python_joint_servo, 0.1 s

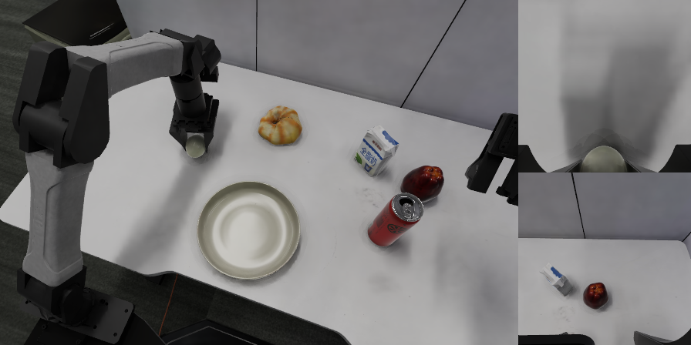R joints 0 71 72 -42 -1 1, 331 -301 251, 75 1 -66, 0 -100 -2, 74. L joints -8 132 102 -61 0 -21, 388 228 21, -1 0 -100, 22 -97 0, 46. Camera 24 -37 669, 46 14 -88, 29 -96 0
right.servo_j([-0.006, 1.240, 1.251, -0.738, -0.018, 0.010])
right.gripper.move(0.074)
left.servo_j([-0.145, 2.298, 1.782, -1.067, -0.002, -0.373])
left.gripper.move(0.046)

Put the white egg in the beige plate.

left.gripper.move(0.040)
